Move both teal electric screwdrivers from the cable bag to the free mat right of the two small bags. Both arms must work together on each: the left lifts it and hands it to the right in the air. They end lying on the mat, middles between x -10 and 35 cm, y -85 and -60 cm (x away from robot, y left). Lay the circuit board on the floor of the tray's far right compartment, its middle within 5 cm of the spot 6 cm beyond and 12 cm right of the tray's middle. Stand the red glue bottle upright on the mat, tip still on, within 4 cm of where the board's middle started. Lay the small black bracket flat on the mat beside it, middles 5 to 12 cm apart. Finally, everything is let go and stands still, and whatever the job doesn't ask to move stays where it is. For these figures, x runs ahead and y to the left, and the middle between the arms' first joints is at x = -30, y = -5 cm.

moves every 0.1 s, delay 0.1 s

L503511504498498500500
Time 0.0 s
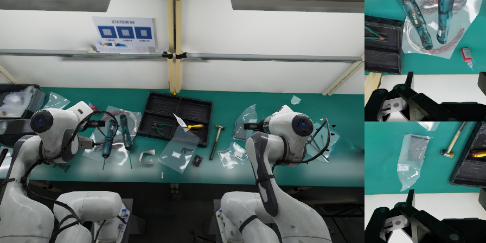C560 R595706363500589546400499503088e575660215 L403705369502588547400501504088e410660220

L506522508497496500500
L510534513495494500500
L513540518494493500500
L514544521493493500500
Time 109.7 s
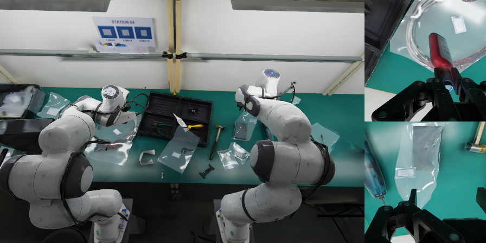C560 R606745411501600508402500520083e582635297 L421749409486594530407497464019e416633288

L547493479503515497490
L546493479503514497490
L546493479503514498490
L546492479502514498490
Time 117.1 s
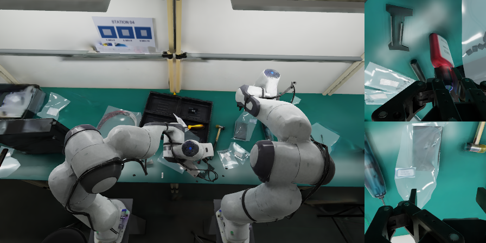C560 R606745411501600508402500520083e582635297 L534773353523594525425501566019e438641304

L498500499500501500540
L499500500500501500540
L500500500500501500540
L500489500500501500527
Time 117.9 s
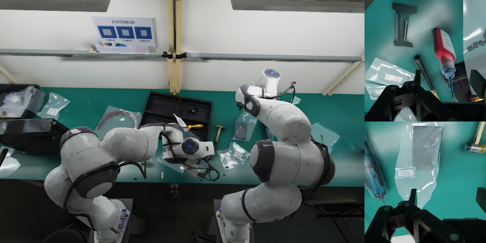C560 R606745411501600508402500520083e582635297 L535767352524594524425503566070e436639300

L490451499
L487453495
L486454493
L486459493
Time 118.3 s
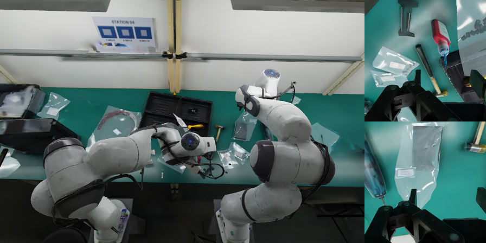C560 R606745411501600508402500520083e582635297 L534750351524594525425502566070e429635287

L487463492
L491476493
L494488495
L497497498
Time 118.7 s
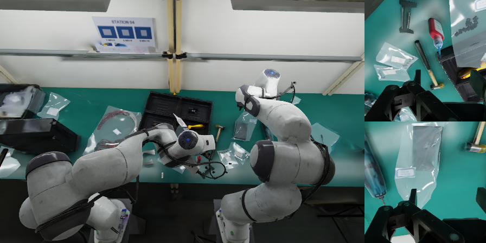C560 R606745411501600508402500520083e582635297 L531741349524594526425500566070e424634278

hold
hold
hold
hold
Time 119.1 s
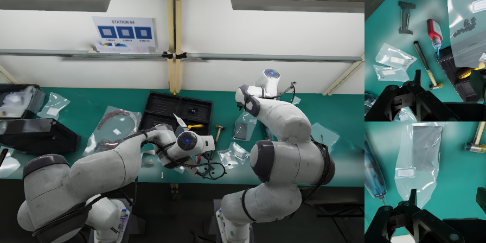C560 R606745411501600508402500520083e582635297 L530741349523594527425500566070e423633277

L502500500
L503500500
L504500500
L504500501
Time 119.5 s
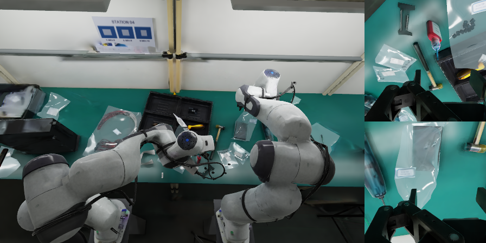C560 R606745411501600508402500520083e582635297 L529741349523594526425500566070e423633277

L504500501
L503501501
L503502501
L502502500
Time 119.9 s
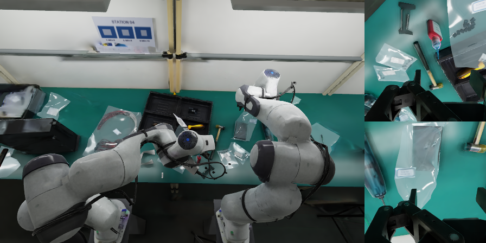C560 R606745411501600508402500520083e582635297 L530741349523594526425500566070e423633277

L501502500
hold
hold
hold
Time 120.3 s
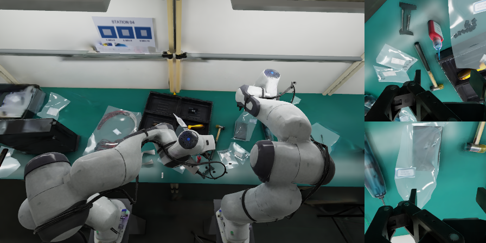C560 R606745411501600508402500520083e582635297 L530741349522594525425500566070e424633278

hold
hold
hold
hold
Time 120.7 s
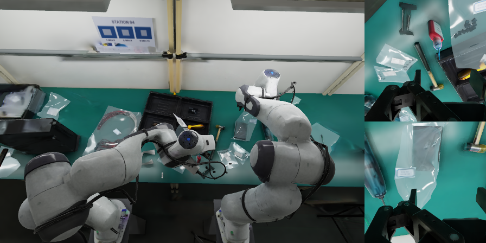C560 R606745411501600508402500520083e582635297 L530741349523594525425500566070e424633278

hold
hold
hold
hold
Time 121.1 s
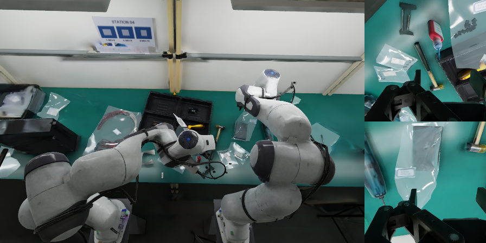C560 R606745411501600508402500520083e582635297 L530741349523594525425500566070e424633278

hold
hold
hold
hold
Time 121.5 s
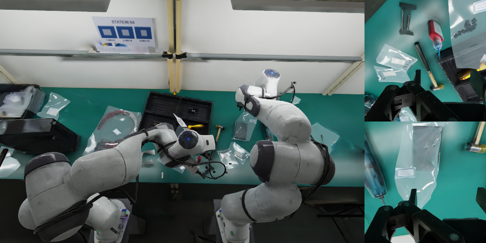C560 R606745411501600508402500520083e582635297 L530741349523594525425500566070e424633278

done
